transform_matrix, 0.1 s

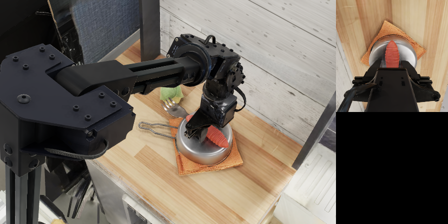R 334 -3 48, -2 0 -100, -100 6 2, 35. Camera 36 -178 612, 41 36 -84, 65 -76 0
matrix: -0.065 -0.998 -0.021 0.334 -0.998 0.065 0.005 -0.003 -0.003 0.021 -1.000 0.048; gripper: 0.035

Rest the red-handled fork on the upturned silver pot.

matrix: -0.065 -0.998 -0.023 0.333 -0.998 0.064 0.012 -0.002 -0.011 0.024 -1.000 0.087; gripper: 0.036
